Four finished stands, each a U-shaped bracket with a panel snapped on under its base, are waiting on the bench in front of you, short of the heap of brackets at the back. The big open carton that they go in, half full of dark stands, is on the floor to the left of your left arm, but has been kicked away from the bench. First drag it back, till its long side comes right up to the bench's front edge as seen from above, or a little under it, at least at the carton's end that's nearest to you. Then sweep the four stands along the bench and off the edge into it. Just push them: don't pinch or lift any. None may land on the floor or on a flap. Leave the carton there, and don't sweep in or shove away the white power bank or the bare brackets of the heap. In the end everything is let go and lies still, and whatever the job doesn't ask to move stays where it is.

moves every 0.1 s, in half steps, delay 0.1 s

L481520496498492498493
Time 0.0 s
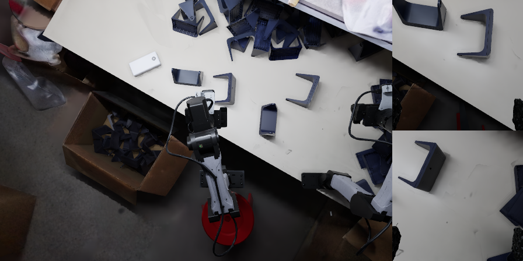C582 R620723290497588547600503501094 L484721289501588548600500499094

L463540494496486498493
L445556490496478496485
L439552491500476498488
L441544493504476500493
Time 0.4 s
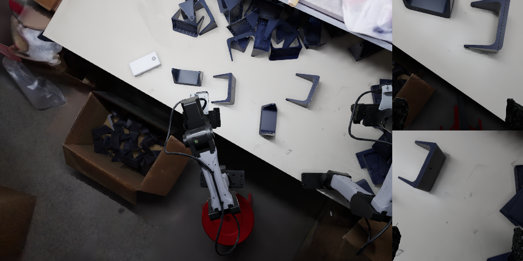C582 R620723290497588547600503501094 L478730287499591542600498508080

L443542494504476502488
L441544495504476502488
L437546495504476502494
L435546495504474502488
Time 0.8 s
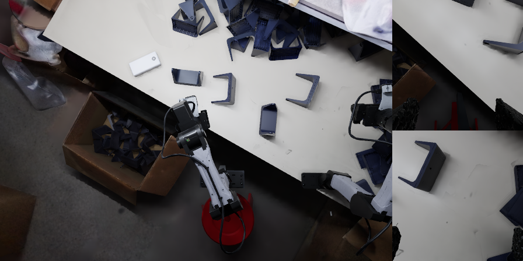C582 R620723290497588547600503501094 L469741285495592538598497521065

L433548496502474502488
L435550497502474502494
L433556498500474500489
L434562500498474498489
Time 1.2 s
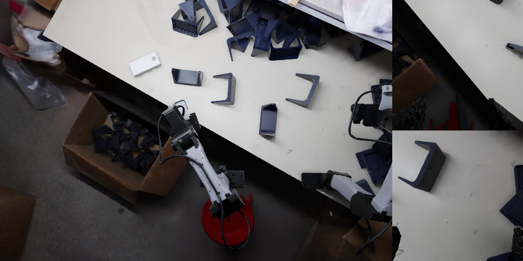C582 R620723290497588547600503501094 L460749283491593536594496533052

L431566498498474498494
L433566498498474498490
L433566496500474500491
L435566497500474500495
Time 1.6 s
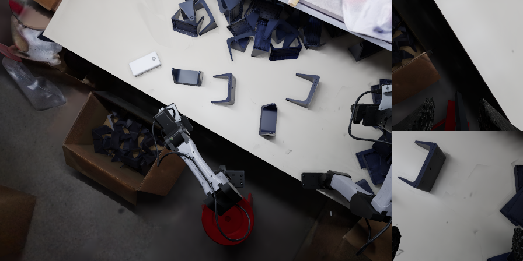C582 R620723290497588547600503501094 L451761282489594532589495545037

L435570497500474500491
L435570497500476498491
L435570495500476498495
L437570495502478498492
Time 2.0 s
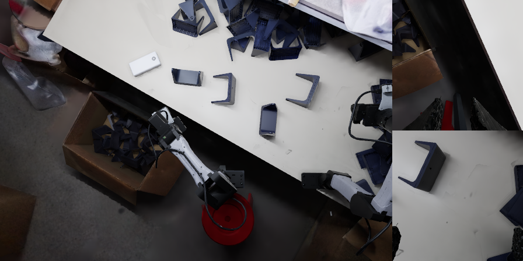C582 R620723290497588547600503501094 L442772280487595529583495555026

L441572495502478500493
L443574494502480500500
L443576496502480498493
L441576495504480498493
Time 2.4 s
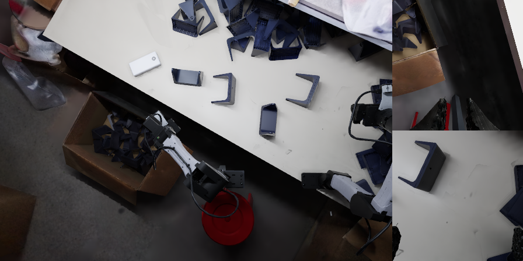C582 R620723290497588547600503501094 L434784279486595527577493563018

L443576494504482498500
L447578494504482498500
L449578496506484497500
L453580495506484495500
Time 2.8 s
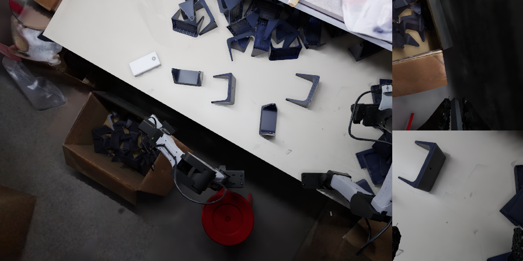C582 R620723290497588547600503501094 L426797278486596525571493570013

L455580495507486495494
L458582499509486495494
L456578503511488495500
L457576507513490494500
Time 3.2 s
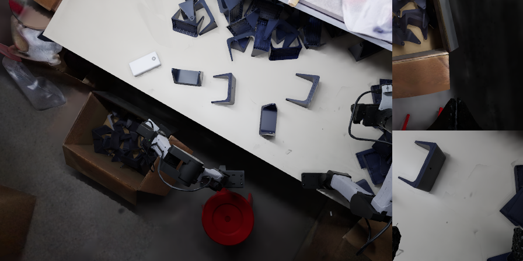C582 R620723290497588547600503501094 L419811275486596523566492575005

L453574509515490494500
L447570514518490496500
L447570516518492498496
L451572516520494498500
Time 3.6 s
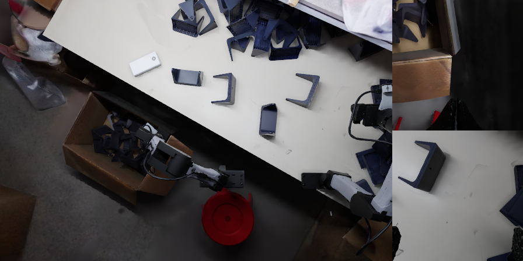C582 R620723290497588547600503501094 L414825273488596524562488578002

L455574513520494496500
L457576513520496496500
L459576513519496494500
L461576513519498494500
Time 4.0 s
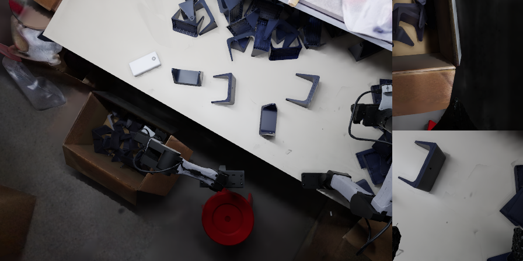C582 R620723290497588547600503501094 L408838273489595529558483580000

L465578512519500494500
L467580510519500494500
L471582509519502494500
L473582507521502494500
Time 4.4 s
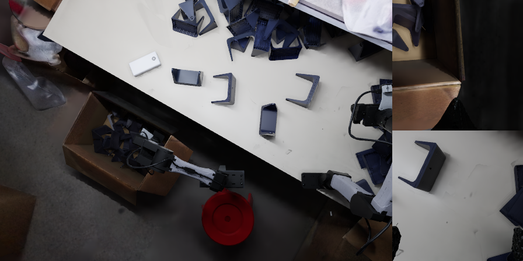C582 R620723290497588547600503501094 L403852273490594533555477580000

L475582507521502494500
L475582507519502494500
L477582507519502492500
L479582506519502492500
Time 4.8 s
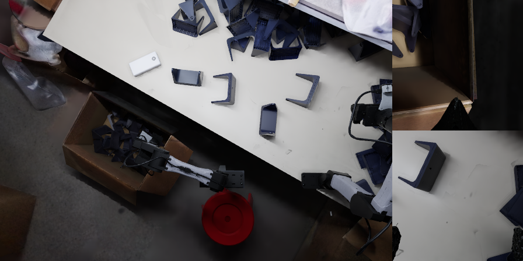C582 R620723290497588547600503501094 L397866272491592539553472580000

L482582504519502490500
L490586501519502488500
L496588500518502486500
L511588507520502480500
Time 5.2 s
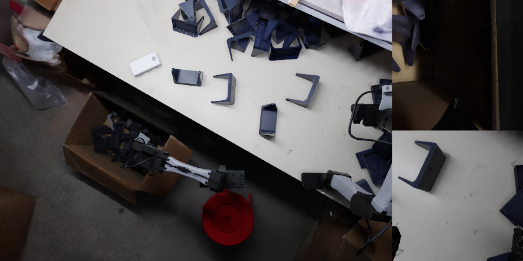C582 R620723290497588547600503501094 L390879273489589545553467578000

L525590511521504475500
L552574528525504471500
L577558543528504467500
L597536553528504465500
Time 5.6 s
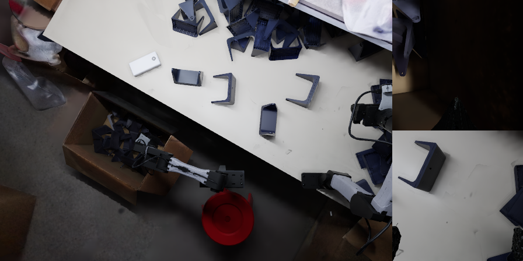C582 R620723290497588547600503501094 L388892275492585552552459575000

L596518561528504467500
L594506566525504471500
L596504561521504473500
L594506548518502478500
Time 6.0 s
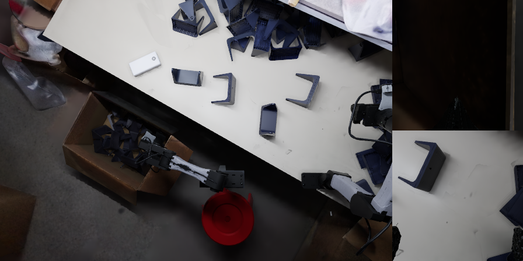C582 R620723290497588547600503501094 L399895282502581559548448571000

L581500543514502482500
L598498551514506478500
L617500557513508470500
L638502563514512464500
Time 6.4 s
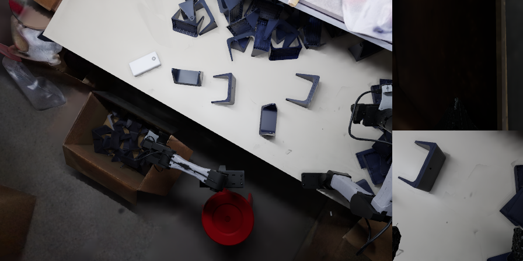C582 R620723290497588547600503501094 L401896283495580560548449571000

L638502561516514462500
L633502557516516460500
L650504563517520456500
L652506559517520454500
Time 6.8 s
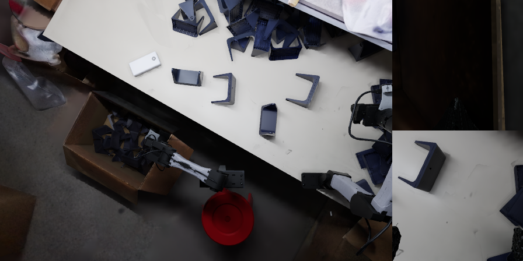C582 R620723290497588547600503501094 L401895285490580559548452573000

L648504558517520454500
L645504556517522454500
L645506552517522454500
L645506552517522454500
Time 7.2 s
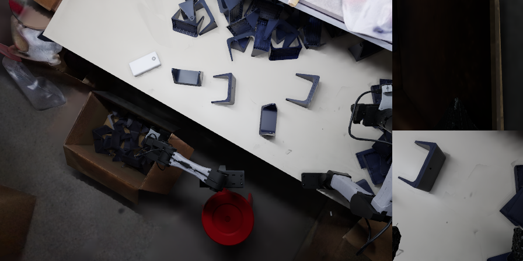C582 R620723290497588547600503501094 L401895286489580559547452574000

L645506552517522454500
L643506550517522454500
L643506550517524454500
L643506550517524454500
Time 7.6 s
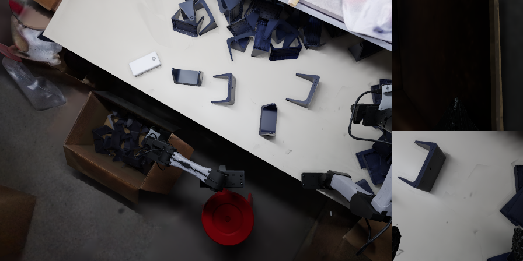C582 R620723290497588547600503501094 L401895286489580559547452574000

L644508548517524454500
L646508548517524454500
L646508548517524452500
L646508548517524454500
L500500500500500500500
hold
L506500503
L511502505
L510478497489500505500
L509452491478500515500
L509428489468498522514
L499418492463496526511
L475412513466492536540
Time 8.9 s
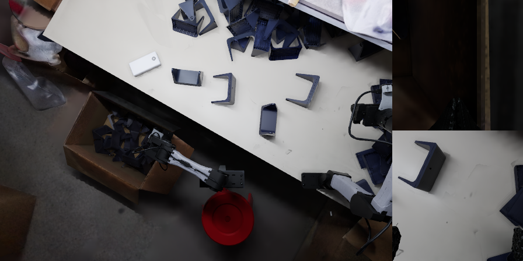C582 R620723290497588547600503501094 L408891282487587548548463580007

L475412531468490538531
L477450549479492531529
L476492551485490524513
L467526528492488515508
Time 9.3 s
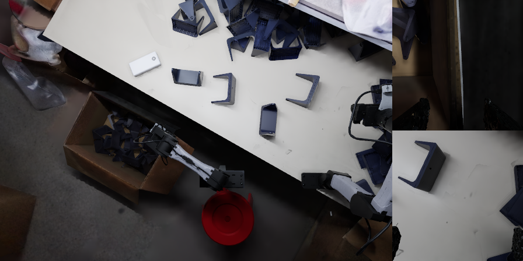C582 R620723290497588547600503501094 L409882287474591534552484584051

L467544510495488509500
L488552485494490501500
L506554479491492495500
L506548481493494495500
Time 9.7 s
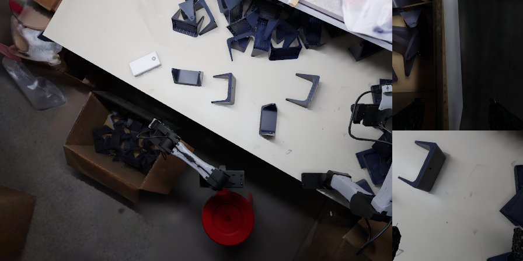C582 R620723290497588547600503501094 L404885292467589532551488585055

L499540488496494496500
L501538488496496496500
L506536485493496495500
L508538485493496493500
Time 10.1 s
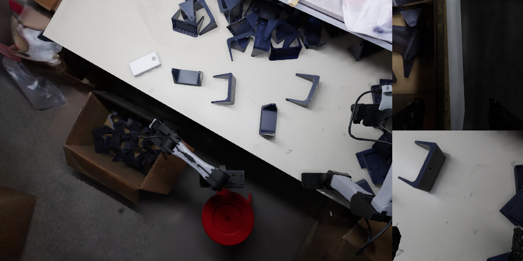C582 R620723290497588547600503501094 L402889292466588532551488585055

L508538483493496493500
L508538485493496495500
L510532483493496493460
L512528481493496493460
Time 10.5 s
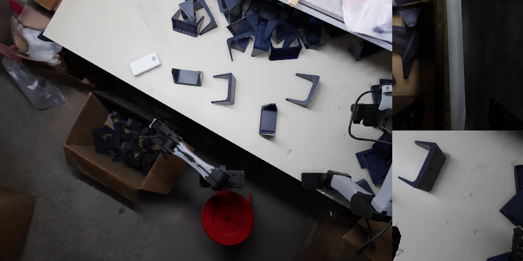C582 R620723290497588547600503501094 L402892293466588532551489586046

L512522483495496493463
L517520494499500492482
L517520494499500492482
L517520494499500492482
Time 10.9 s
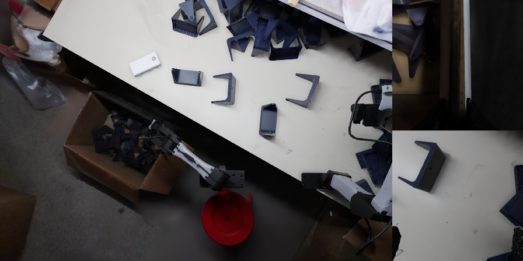C582 R620723290497588547600503501094 L400892290464589529549491587019

L517520492499500492490
L517520494499500492490
L517520494499500492490
L517520494499500492490
L517520494499500492490
L517520494499500492490
L517520494499500492490
L517520494499500492490
L526512501501500492490
L533502510505500491490
L544496515507498489490
L555490522511498489490
L568488530513500486490
L577484541514500482490
L586480550516502480490
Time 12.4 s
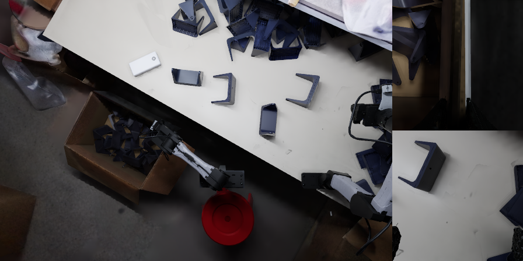C582 R620723290497588547600503501094 L402892290461587530548491587019

L597480555517504476490
L604480561519504476490
L604480565521506475490
L606480566521508473490
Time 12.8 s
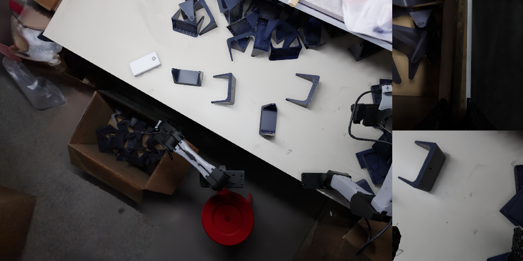C582 R620723290497588547600503501094 L410892290461587530546491588019

L608480566521508473490
L610478566523510473490
L614478565523512473490
L616478563523512473490
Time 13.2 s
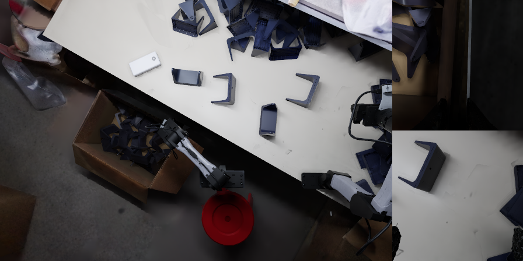C582 R620723290497588547600503501094 L418892292462587530545489589019

L612478564523512473490
L596478561523512473490
L589476560523512473490
L583476559523514475490
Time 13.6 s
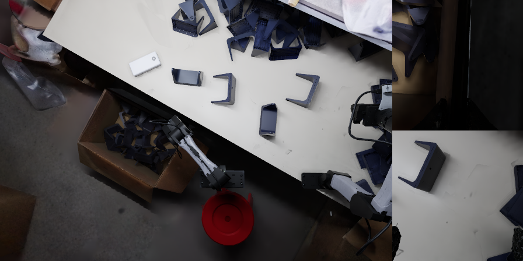C582 R620723290497588547600503501094 L426892293463588531545488588019

L581476559523514475490
L581476559523514475490
L575476560523514475490
L575476560523514475490
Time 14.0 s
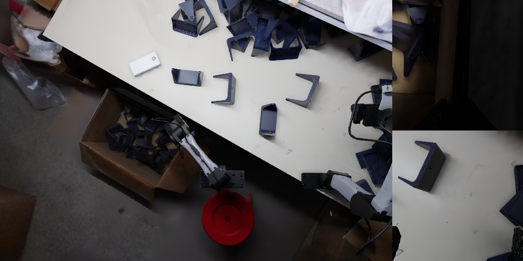C582 R620723290497588547600503501094 L430892293464588531545487588019

L575476560523514475490
L577476560523514475490
L573476560523514475490
L565476559524514477490
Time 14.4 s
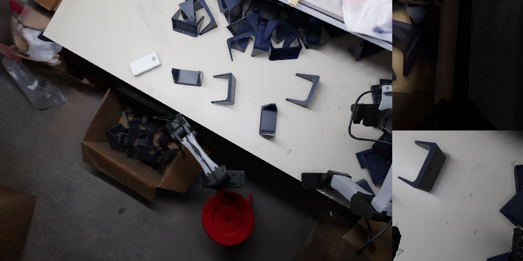C582 R620723290497588547600503501094 L433892293465588531545487588019

L559476560524514477490
L557476560524514477490
L557476560524514477490
L557476560524514477490
L557476558524514477490
L557476560524514477490
L557476560524514477490
L560472566532514464518
L563468571541514451518
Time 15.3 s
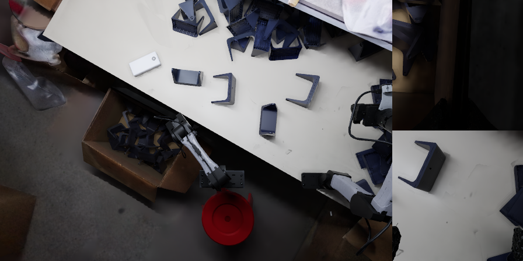C582 R620723290497588547600503501094 L433892293465588532545486588019

L567464579547518438530
L563464575547522434515
L567466575546528430509
L565466577548532428500
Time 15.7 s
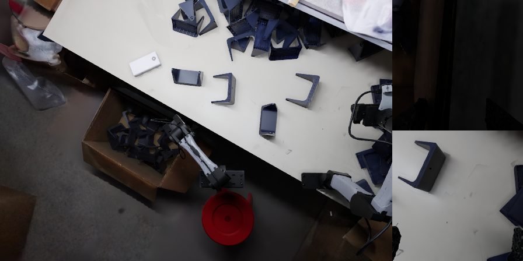C582 R620723290497588547600503501094 L435891296479588543540468586051

L570464587550538430500
L577460594556542431500
L582458603561544437500
L587454609566546442500
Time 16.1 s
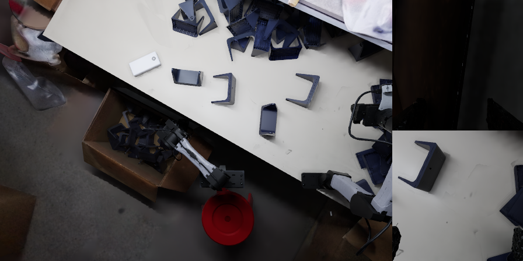C582 R620723290497588547600503501094 L435892298500586551531452582052

L591452606559542451500
L500500500500500500500
L500500500500500500500
L500500486
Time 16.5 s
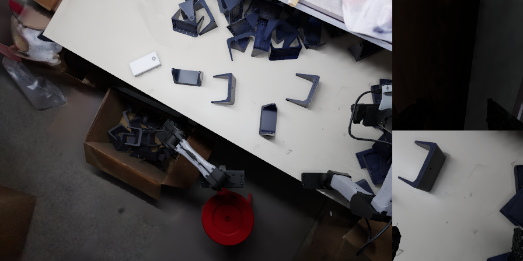C582 R620723290497588547600503501094 L435892302509581557529443577052

L497496494
L498496496
L500496500
L500496500
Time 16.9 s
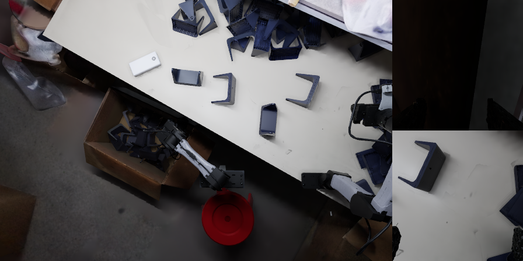C582 R620723290497588547600503501094 L436893301509582557529443577052

L509492507504506500500
L518488514508508497500
L527482523513512494500
L536476530517514490500
L543472539519518488500
L550468547522520485500
L559464558524524485500
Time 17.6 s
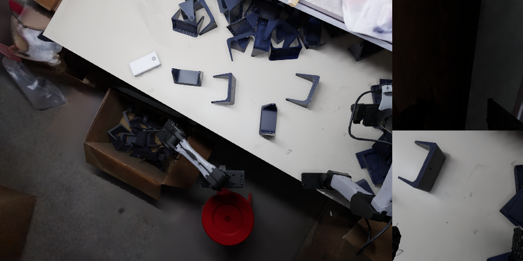C582 R620723290497588547600503501094 L437892301510581558529442576052

L566460569528528483500
L572456582530530482500
L577452594532534482500
L581452605534536484500
L579450612534538484500
L500500500500500500500
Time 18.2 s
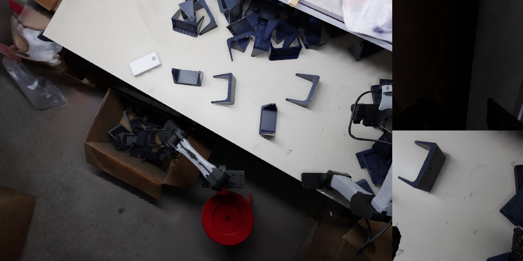C582 R620723290497588547600503501094 L438892302511581557530443576052

L500500500500500500500
L502498496
L506496499
L506498499
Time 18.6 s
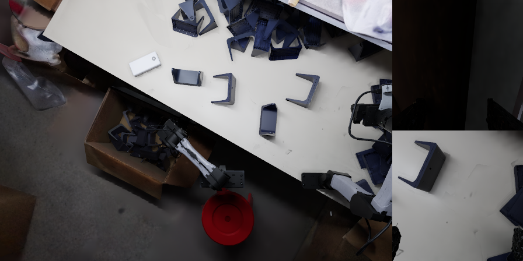C582 R620723290497588547600503501094 L438892303511581557531443576052

L516486512507506495500
L525474525513510492500
L534462534519512488500
L539452544522516485500
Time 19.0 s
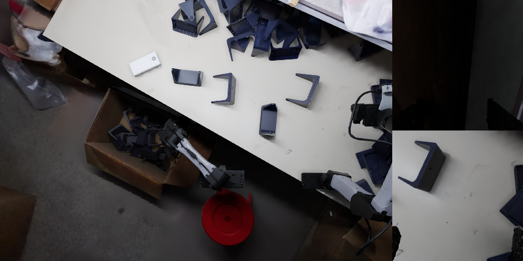C582 R620723290497588547600503501094 L439892303512581557531442576052

L549442555526520481500
L556432566530524478500
L563426579534526478500
L569418591536530478500
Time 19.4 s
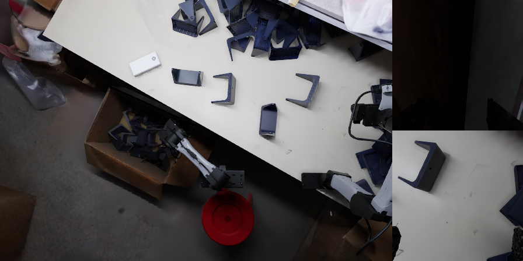C582 R620723290497588547600503501094 L439892303511581558532442575052

L570418603538532480500
L570418603538532478500
L569420607538532480500
L562422602536530480500
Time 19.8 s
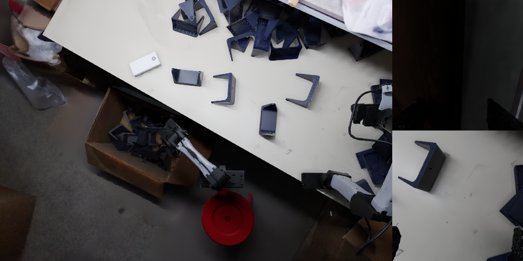C582 R620723290497588547600503501094 L440891305513580558533441574053

L560424602536528482500
L558426604534528484500
L557426606534528484500
L554428604534528484500
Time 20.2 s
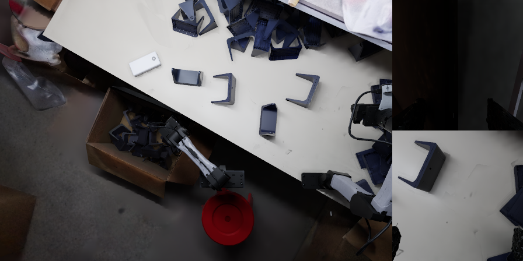C582 R620723290497588547600503501094 L442890307514579559534440573053

L552428605535528486500
L550428601535528486500
L548430603535528488500
L548430599535526488500
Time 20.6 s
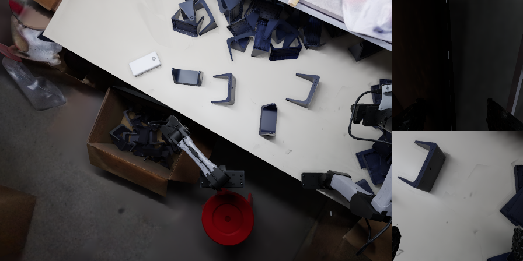C582 R620723290497588547600503501094 L443889310516579560535439571053

L545432595533526488500
L500500500500500500500
L500500500500500500500
L502498504
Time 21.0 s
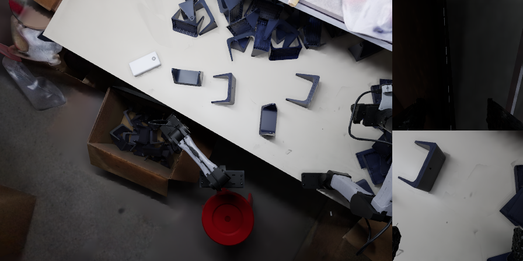C582 R620723290497588547600503501094 L444889311516579560535439571052

L502498504
L492474487
L482452470
L470418453502504502500
L439386457507506507500
L423358463510516515500
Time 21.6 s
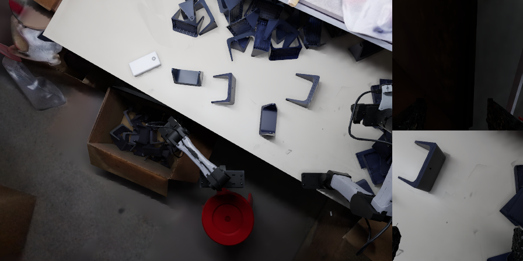C582 R620723290497588547600503501094 L445886302518581556533442574052

L431350462510526519500
L453350457506534517500
L472356449502538516500
L486356449500540514500
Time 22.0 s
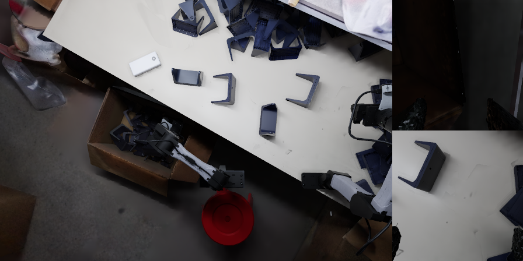C582 R620723290497588547600503501094 L432864295512581557545445570052

L493352453499540512500
L498348462499540512500
L504344467497538512500
L515344474495538511500
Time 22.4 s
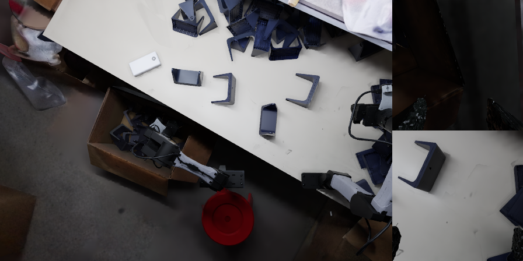C582 R620723290497588547600503501094 L426842290512583555562451561052

L522348477493536511500
L526350483491534509500
L535354486489534509500
L537352492489534509500
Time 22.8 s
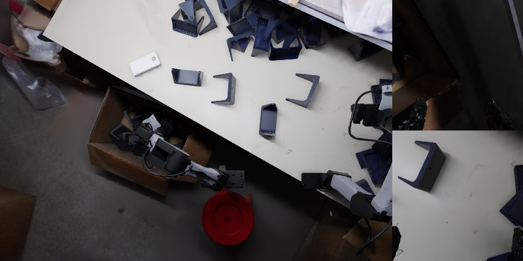C582 R620723290497588547600503501094 L425817289511584553576458550052

L532346502491534511500
L532342514491534513500
L536342516491534513500
L547350527489536513500
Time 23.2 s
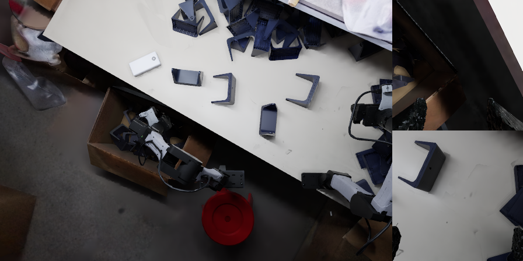C582 R620723290497588547600503501094 L426795292511586549586467538052

L556356534489536513500
L561376543487536514500
L564392547490532515500
L562416545489528513500
